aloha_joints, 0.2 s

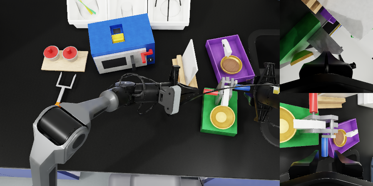R joints -6 81 -48 27 33 67, 345 -276 128, 56 19 -80, 83 -9 56, 33. L joints -34 121 -69 66 -48 7, 344 -112 105, 19 -94 -27, 69 -7 72, 0. Camera 0 3 845, 41 7 -91, 5 -100 -5
[-0.590, 2.118, -1.207, 1.155, -0.838, 0.118, 0.00, -0.098, 1.409, -0.846, 0.478, 0.575, 1.174, 0.39]

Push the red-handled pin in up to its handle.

[-0.612, 2.129, -1.230, 1.143, -0.819, 0.110, 0.00, -0.079, 1.473, -0.831, 0.531, 0.502, 1.121, 0.40]
